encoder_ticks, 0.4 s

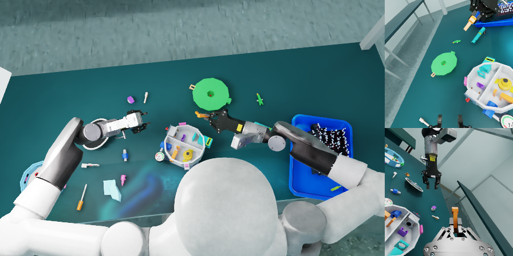R joints 57 67 -80 -115 22 -18 1, 418 -30 294, 44 90 -4, 66 -29 70, 7. L joints -86 77 98 -103 -41 5 -39, 461 210 223, 42 -66 -63, -90 -21 -37, 32. Camera 8 51 1260, 36 -2 -93, -9 -100 -1
2691,2811,1141,743,2301,1840,2060,7,1065,2929,3165,881,1578,2099,1607,32

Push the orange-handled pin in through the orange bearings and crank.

2691,2811,1141,743,2301,1840,2060,0,1078,2981,3182,872,1556,2177,1620,33
